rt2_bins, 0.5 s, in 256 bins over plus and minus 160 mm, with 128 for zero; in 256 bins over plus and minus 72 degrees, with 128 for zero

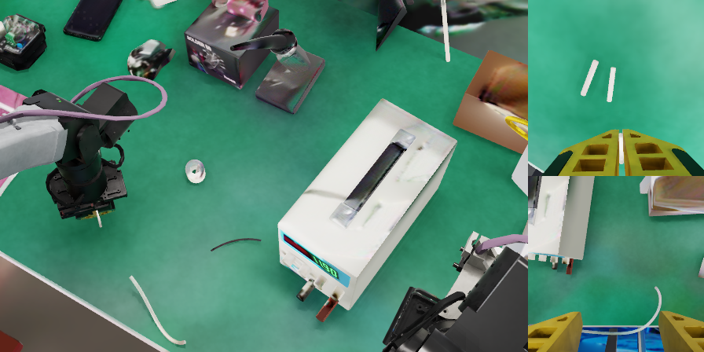R 283 -276 312, 49 0 -87, 0 -100 0, 52. L 300 237 41, -2 7 -100, 74 -67 -7, 2. Camera 45 -201 947, 42 23 -88, 49 -87 0

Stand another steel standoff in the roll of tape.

0 128 128 128 128 128 128 115 167 90 157 161 88 79 255
